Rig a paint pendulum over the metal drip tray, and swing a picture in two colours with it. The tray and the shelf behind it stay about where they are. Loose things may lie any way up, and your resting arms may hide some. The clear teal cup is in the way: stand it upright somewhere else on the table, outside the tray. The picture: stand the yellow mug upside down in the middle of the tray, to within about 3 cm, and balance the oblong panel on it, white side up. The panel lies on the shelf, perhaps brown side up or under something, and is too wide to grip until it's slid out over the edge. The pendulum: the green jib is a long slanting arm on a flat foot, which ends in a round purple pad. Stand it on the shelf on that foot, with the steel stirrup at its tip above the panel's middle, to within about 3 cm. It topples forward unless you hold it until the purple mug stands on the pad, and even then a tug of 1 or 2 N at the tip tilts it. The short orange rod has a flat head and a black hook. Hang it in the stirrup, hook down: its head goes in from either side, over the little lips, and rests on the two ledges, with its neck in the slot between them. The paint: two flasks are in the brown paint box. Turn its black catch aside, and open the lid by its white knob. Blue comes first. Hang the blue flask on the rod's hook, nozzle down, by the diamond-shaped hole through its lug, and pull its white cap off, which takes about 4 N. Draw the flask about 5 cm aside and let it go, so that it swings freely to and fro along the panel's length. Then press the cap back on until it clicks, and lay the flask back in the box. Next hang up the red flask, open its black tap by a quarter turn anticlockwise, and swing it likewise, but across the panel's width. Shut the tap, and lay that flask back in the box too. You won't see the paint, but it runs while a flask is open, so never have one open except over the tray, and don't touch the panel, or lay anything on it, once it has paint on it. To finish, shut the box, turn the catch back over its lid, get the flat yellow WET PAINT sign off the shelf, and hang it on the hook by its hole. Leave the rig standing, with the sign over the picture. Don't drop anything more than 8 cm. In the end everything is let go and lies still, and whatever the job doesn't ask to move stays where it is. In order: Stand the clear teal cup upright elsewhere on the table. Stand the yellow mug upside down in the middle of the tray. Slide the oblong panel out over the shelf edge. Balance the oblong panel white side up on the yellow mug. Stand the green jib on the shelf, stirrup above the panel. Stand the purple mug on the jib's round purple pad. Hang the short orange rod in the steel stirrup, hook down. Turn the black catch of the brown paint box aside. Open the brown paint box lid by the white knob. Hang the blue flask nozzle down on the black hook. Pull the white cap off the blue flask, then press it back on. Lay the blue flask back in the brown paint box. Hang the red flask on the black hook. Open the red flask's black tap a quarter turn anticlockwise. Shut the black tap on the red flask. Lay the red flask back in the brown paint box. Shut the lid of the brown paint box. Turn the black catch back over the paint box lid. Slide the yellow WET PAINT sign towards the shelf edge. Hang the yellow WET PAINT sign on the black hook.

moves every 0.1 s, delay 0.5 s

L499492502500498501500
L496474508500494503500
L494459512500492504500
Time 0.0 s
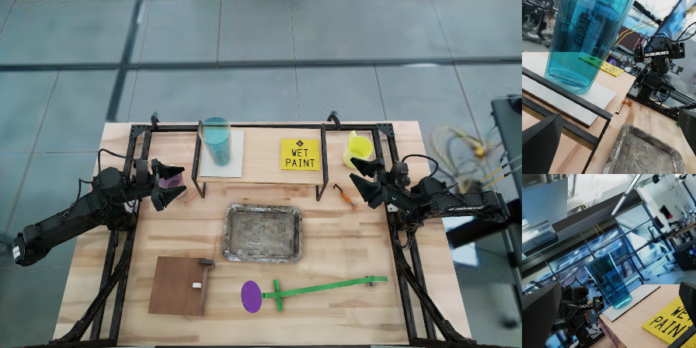C565 R561693344416469545526551582081 L444712346596501528526458413081

L495463511501493503500
L498483505501496501500
L499497502
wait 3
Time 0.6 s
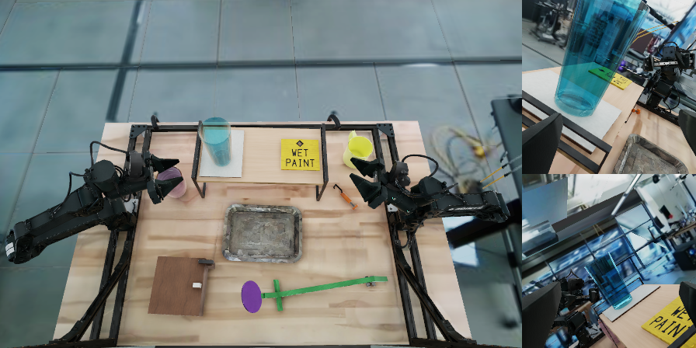C565 R561693344416469545526551582081 L443702350593504536534458416081

hold
L500498500499500501500
L501495502499500503500
L501491503499499505500
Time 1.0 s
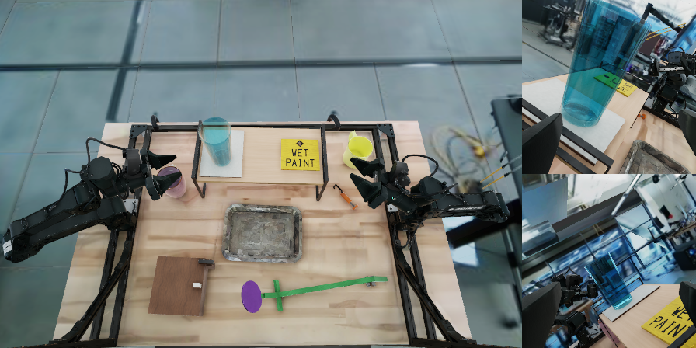C565 R561693344416469545526551582081 L442699351592505538537459417081

L502487505498497507500
L503484507497496509500
L504481510497496511500
L506479512497496513500
L509479513497496514500
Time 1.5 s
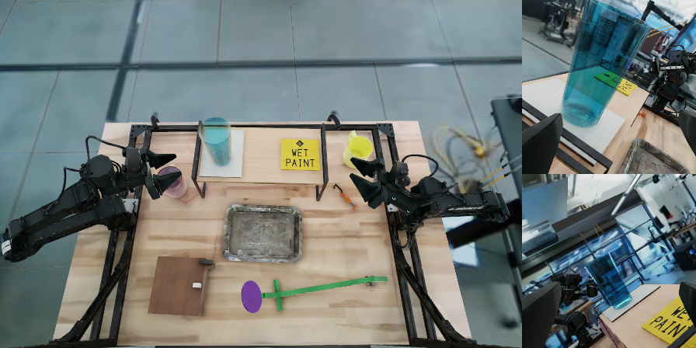C565 R561693344416469545526551582081 L442698351592508538538459417081

L511480515497495515500
L512481516498495515500
L514483516498496516500
L515486516498497516500
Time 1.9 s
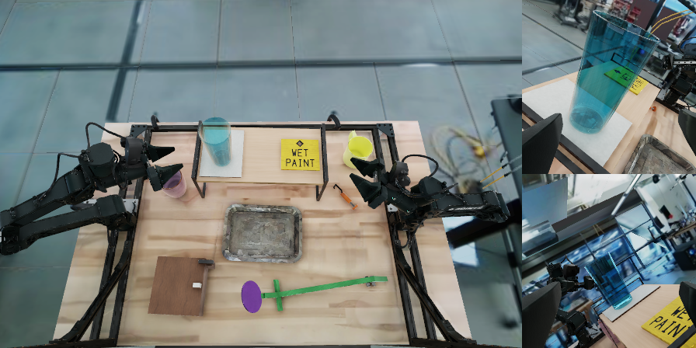C565 R561693344416469545526551582081 L444692354588521542547462420081

L515489516498497516500
L515492515498497515500
L514493514499497513500
L513496512499498512500
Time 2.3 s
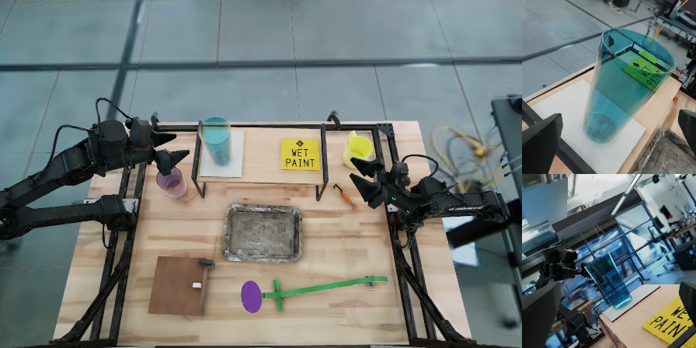C565 R561693344416469545526551582081 L448684360579541546559470425081

L511498510499498510500
L508498507500499507500
L505499504500500504500
L502499502
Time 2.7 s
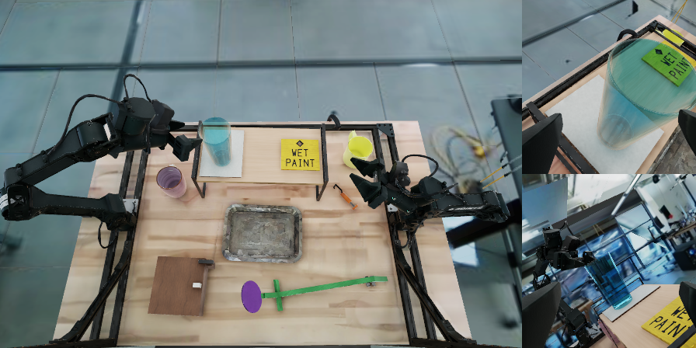C565 R561693344416469545526551582081 L455682367565559547568482429081

hold
hold
hold
hold
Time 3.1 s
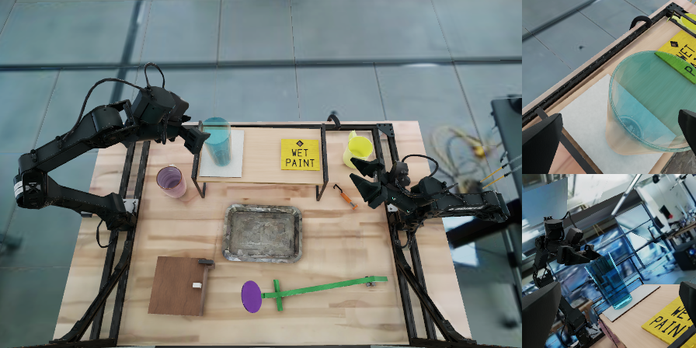C565 R561693344416469545526551582081 L459681370556567548571490430081

L504502504500500500460
L507504509500501500460
L509506511500502499466
L506505508500501499485
L506506506500500500494
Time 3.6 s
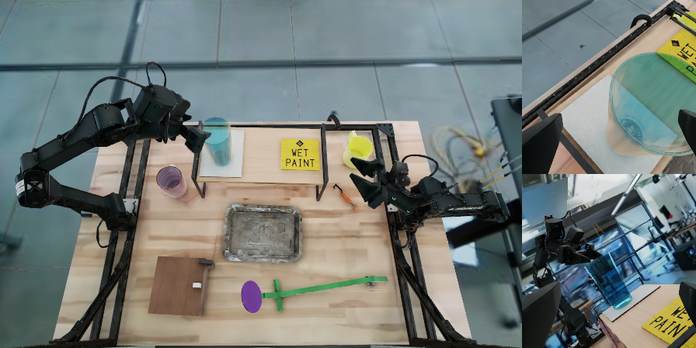C565 R561693344416469545526551582081 L459681371556568548571491430081

L506507506
L507508505
L506507505
L504505504
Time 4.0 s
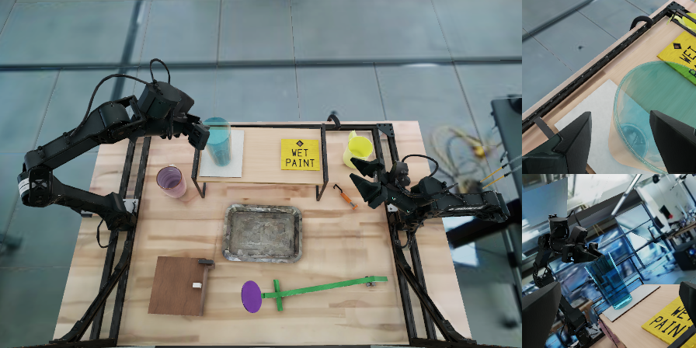C565 R561693344416469545526551582081 L462683374557568547570490429039

L502504502500501500465
L500502501500500500465
L500501500500500501478
L500501500500500501485
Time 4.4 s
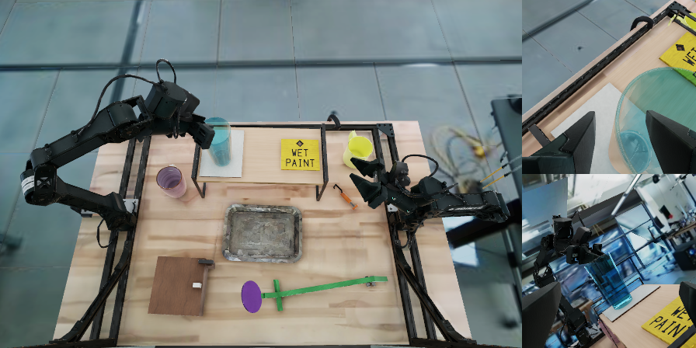C565 R561693344416469545526551582081 L465685376557567547570490429035

L500500500500500500486
L500500501500500500486
L500495500
L500488500
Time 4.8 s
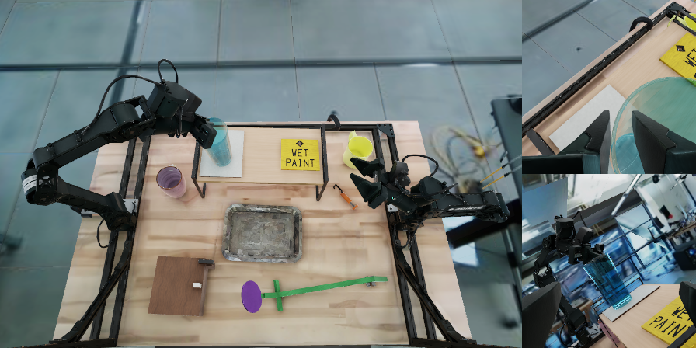C565 R561693344416469545526551582081 L465686376557567547570490429015

L500486500
L499486500
L499486500
L499486500
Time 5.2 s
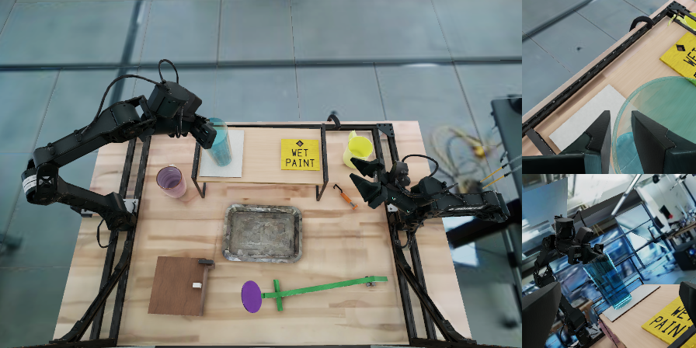C565 R561693344416469545526551582081 L465686376557568547570491429014

L500492500
L500497500
hold
hold
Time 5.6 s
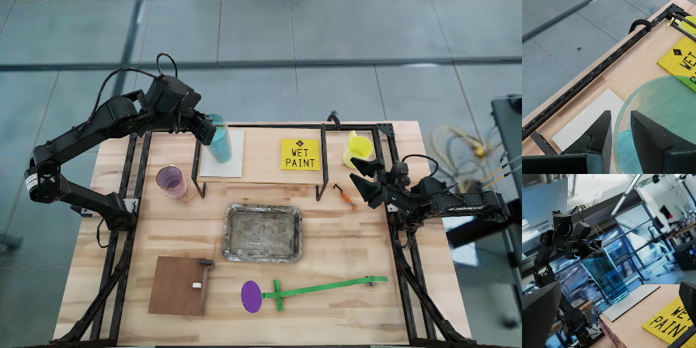C565 R561693344416469545526551582081 L465681377557568547570491429013

hold
L498501506501496499490
L491502523502486495490
L480505543502473491490
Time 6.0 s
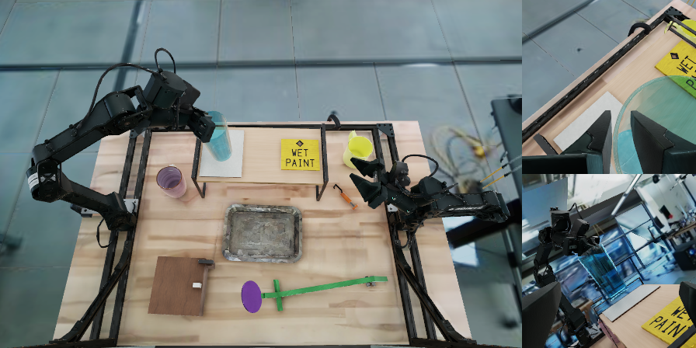C565 R561693344416469545526551582081 L465678377557568547570491429013

L468507559503462487490
L457507562505457484490
L448507558507456482490
L446506548508460482490
L453504534508468485490
L470503519505480491490
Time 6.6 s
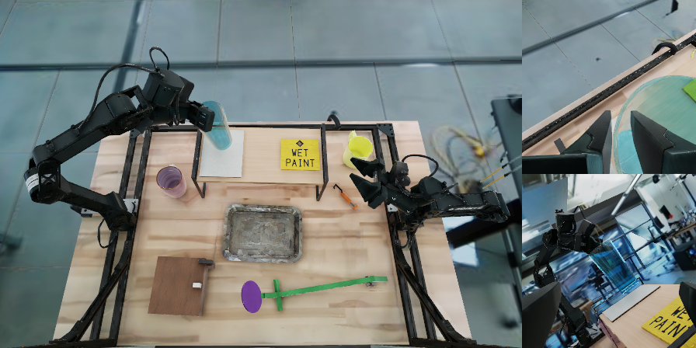C565 R561693344416469545526551582081 L460680388548562562584486448013

L488501507502492496490
L497500501
hold
hold
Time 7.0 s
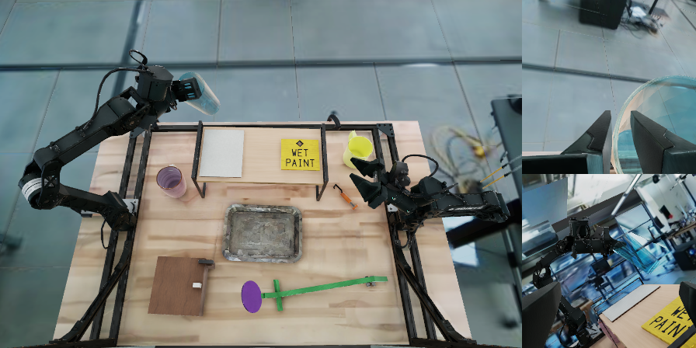C565 R561693344416469545526551582081 L440683410517547587595468498013

hold
hold
L497513498497499502490
L489541492491497507490
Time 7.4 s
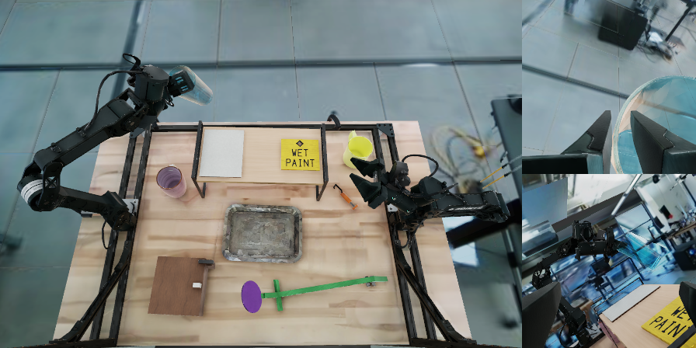C565 R561693344416469545526551582081 L435683413509543590592462508013

L477572482483494513490
L467586474480492517490
L465577471481492516490
L474551478488495511490
L488521490495498505490
L497504498
